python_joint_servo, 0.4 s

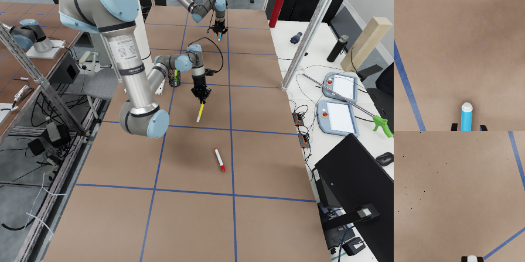R joints 27 -65 110 -111 89 7, 413 -278 105, 19 -37 -91, 83 -43 35, 15. L joints -50 -100 -92 -100 -107 55, 523 569 51, 7 33 -94, -98 19 0, 31. Camera 420 -1129 1010, -3 57 -82, 100 6 1
right.servo_j([0.475, -1.131, 1.924, -1.931, 1.558, 0.125])
right.gripper.move(0.015)
left.servo_j([-0.875, -1.752, -1.600, -1.742, -1.873, 0.954])
left.gripper.move(0.031)

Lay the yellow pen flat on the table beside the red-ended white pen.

right.servo_j([0.593, -1.253, 1.796, -1.904, 1.572, -0.296])
right.gripper.move(0.000)
left.gripper.move(0.030)
